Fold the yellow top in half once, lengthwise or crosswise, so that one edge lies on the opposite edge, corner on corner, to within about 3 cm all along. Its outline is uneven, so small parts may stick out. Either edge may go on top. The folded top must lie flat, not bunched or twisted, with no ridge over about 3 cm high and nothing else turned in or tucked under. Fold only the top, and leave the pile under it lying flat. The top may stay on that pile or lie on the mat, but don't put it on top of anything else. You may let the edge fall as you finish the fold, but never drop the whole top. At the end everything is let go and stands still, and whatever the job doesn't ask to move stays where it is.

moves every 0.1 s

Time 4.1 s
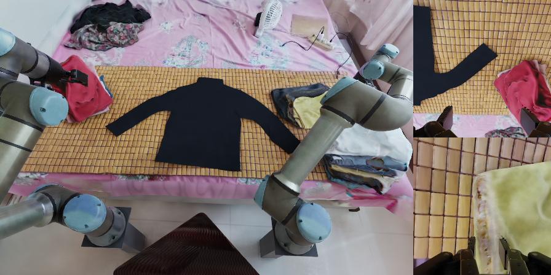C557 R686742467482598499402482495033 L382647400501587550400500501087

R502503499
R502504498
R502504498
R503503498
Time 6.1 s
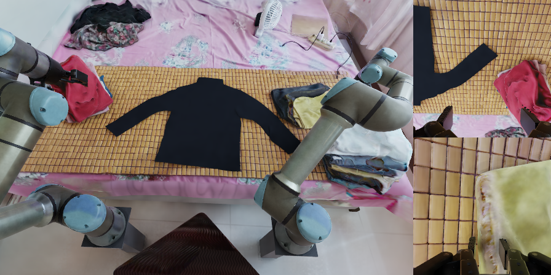C557 R687747466483598499402482496033 L382647400501587550400500501087

R501504500
R501504500
R501504500
R501504500
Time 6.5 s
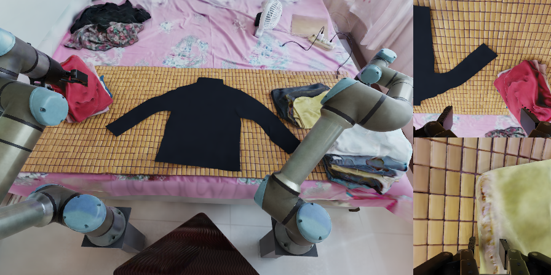C557 R687748466483598499402483496033 L382647400501587550400500501087

R501504499
R500504499
R500505499
R500500500
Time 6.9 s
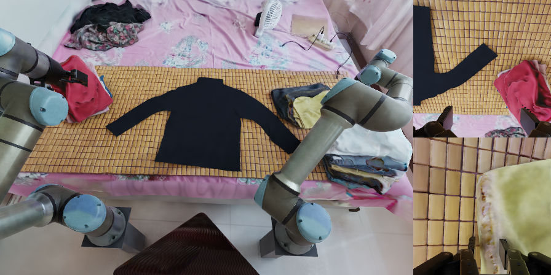C557 R687748466483598499402483496033 L382647400501587550400500501087

hold
hold
hold
R500501500500500500493
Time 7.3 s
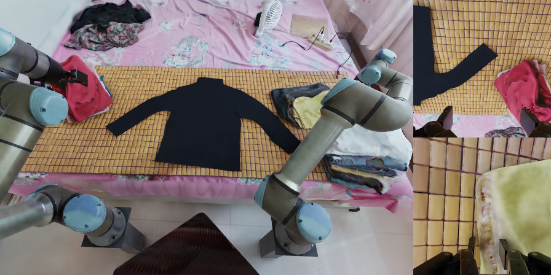C557 R687748466482598499402482497033 L382647400501587550400500501087

R500500500500500500493
R500500500500500500467
R500500500500500500473
R500500500500500500475
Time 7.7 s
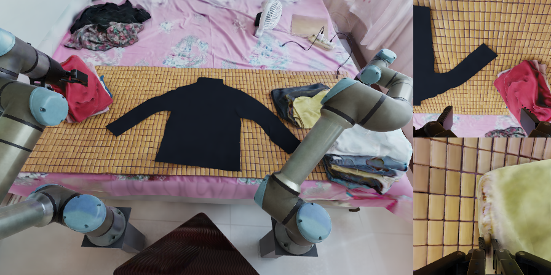C557 R687748466483598499402483497010 L382647400501587550400500501087

R500500500500500500490
R500500500500500500491
R500500500500500500491
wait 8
R501485499504500497491
R501469499507500495491
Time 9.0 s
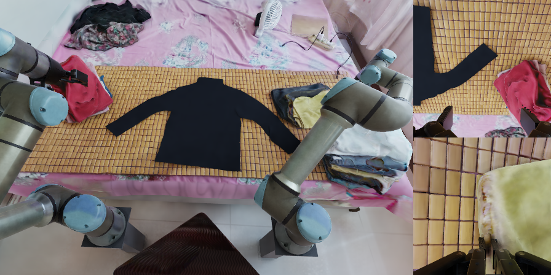C557 R687746466484599501401484496009 L382647400501587550400500501087

R496461497511498489491
R493464496512497486491
R486471493512496483491
R483472494512496483491
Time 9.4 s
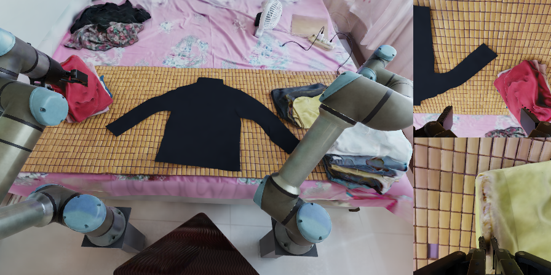C557 R684734465502599515400503492009 L382647400501587550400500501087

R480472493510495483491
R479471493509495483491
R478469493507495485491
R476468493506496486491
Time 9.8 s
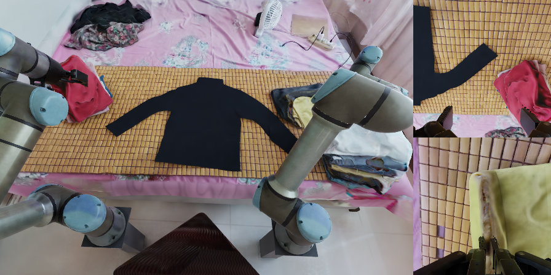C557 R676724462520595525404524487009 L382647400501587550400500501087

R484477495503498491491
R493489498502499496491
R500498500
hold
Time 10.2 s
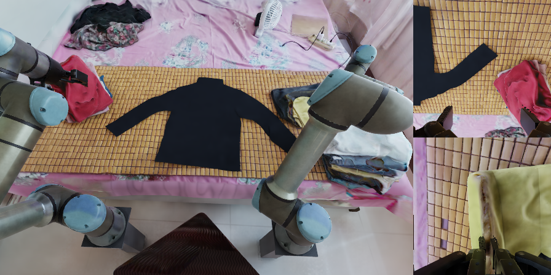C557 R673721462525593527405529487009 L382647400501587550400500501087

hold
R501498499
hold
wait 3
R487489496501499495491
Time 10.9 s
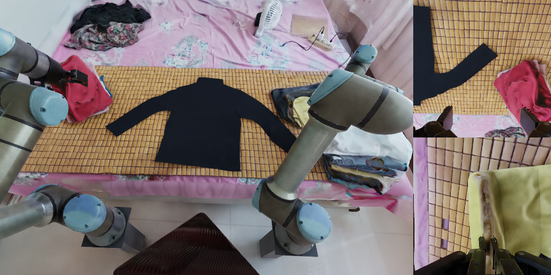C557 R673720462526593527406530487009 L382647400501587550400500501087

R473479492503497490491
R469479491503497489491
R478488494502497493491
R485495496501498496491
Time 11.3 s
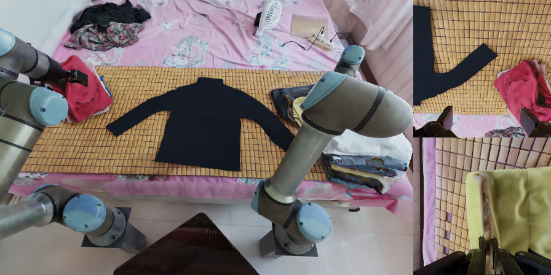C557 R664714459535589531410541484009 L382647400501587550400500501087

R484495496501498496491
R484494496502499496491
R484494496501499495491
R488496497501499497491
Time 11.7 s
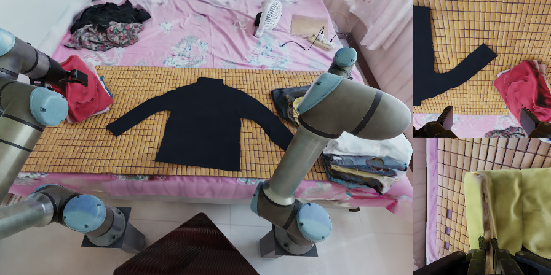C557 R659712458539586532412546484009 L382647400501587550400500501087

R487498497501499497491
R486499497501499497491
R483499496501498496491
R483498496501498496491
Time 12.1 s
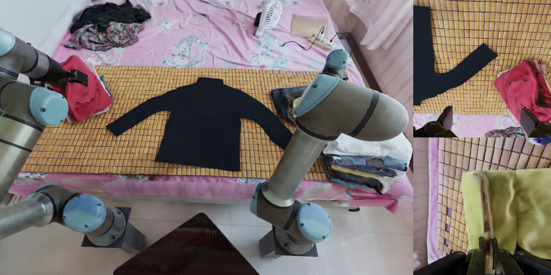C557 R654711456542584534415549483009 L382647400501587550400500501087

R484499495501498496491
R483499496501499495491
R485499496501499496491
R485500497501499496491
